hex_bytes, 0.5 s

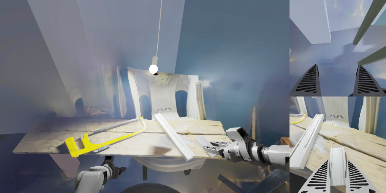R 343 569 377, -31 72 62, 89 0 45, 49. L -197 840 390, 2 86 51, 100 -2 -1, 119. Base. Camera 591, 0 55 83, 100 0 0

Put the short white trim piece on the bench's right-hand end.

80E8287CC7DD7FD81062980080080080080080001F800800800
